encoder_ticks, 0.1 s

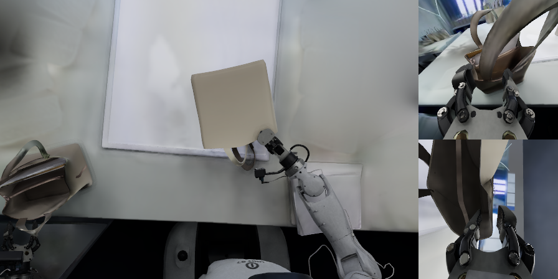R joints -74 -58 58 -88 -156 12 -16, 500 -85 152, 72 70 -2, -7 10 99, 33. L joints 150 -46 -137 -76 54 -35 45, 218 684 252, 100 -1 -9, -3 -97 -24, 60. Camera 394 149 1598, 6 -4 -100, -1 -100 4
1204,1386,2711,1050,270,2180,1864,33,3755,1529,486,1189,2666,1647,2564,60

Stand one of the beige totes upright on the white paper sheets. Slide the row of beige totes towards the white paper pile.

1211,1380,2708,1056,267,2178,1865,33,3748,1535,490,1189,2662,1651,2557,59
